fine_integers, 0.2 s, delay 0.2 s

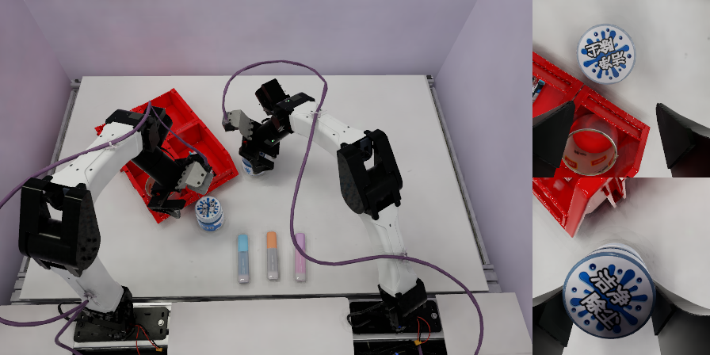R 411 0 44, 3 58 -81, 99 -10 -3, 66. L 264 168 106, -20 -52 -83, -94 34 1, 86. Camera -180 -4 953, 50 -2 -86, -3 -100 1
41144,-1,4386,-19648,-17656,-6016,6579,26365,16815,10620,15114,-21338,4448,8552

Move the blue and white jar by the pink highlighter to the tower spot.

41491,-81,3789,-19698,-17565,-6139,2430,26999,16452,10874,15211,-21027,4968,8611
